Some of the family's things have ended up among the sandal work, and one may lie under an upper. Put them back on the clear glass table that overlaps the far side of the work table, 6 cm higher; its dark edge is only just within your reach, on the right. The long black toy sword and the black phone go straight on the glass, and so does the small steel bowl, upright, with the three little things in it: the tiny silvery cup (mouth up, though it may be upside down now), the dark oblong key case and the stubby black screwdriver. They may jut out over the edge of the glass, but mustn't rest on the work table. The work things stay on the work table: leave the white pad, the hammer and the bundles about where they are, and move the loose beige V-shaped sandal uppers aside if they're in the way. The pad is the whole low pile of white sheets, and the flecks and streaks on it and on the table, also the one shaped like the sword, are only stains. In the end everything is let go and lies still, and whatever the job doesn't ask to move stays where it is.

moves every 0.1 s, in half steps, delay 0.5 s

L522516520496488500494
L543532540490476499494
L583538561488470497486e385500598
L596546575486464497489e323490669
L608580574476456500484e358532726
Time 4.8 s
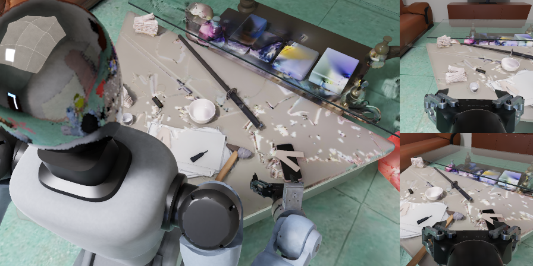C558 R550733359503560580600501495104e499691223 L394729412543557570585501447104e362694268

L620606577468446501489e438586772
L629622582461440505483e540634779
L635630586457436508488e633654769
L648626593457434508483e705648755
L662612601459438508489e746618738
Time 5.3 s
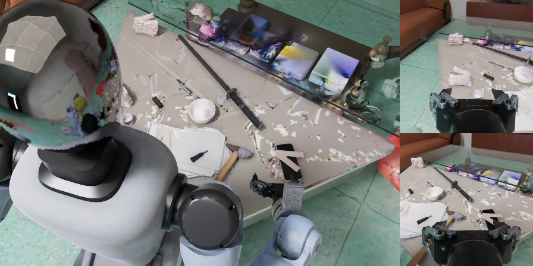C558 R550733359503560580600501495104e499691223 L405734427528559576595495469087e357703286

L671592605465442505484e754572719
L660570602474450502489e727518687
L619568589480460500488
L578580575480460502492
L557574555484468503495
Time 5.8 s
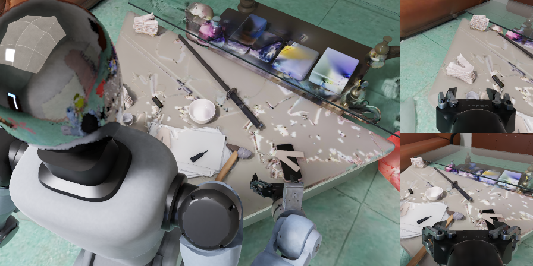C558 R550733359503560580600501495104e499691223 L419754441500573568599491509066e366719319

L541558542488476503500e537450602
L514534521494488503500e509470559
L497506514
L496502502
hold
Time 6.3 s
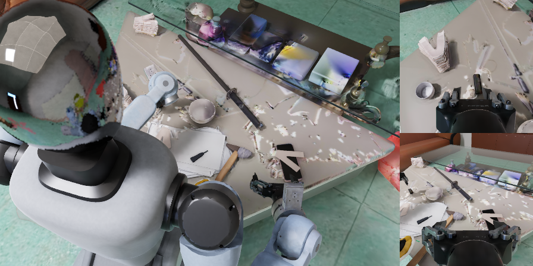C558 R550733359503560580600501495104e499691223 L450774462476586546586497550048e412724357

hold
hold
L489518513
L480536524
L474546526
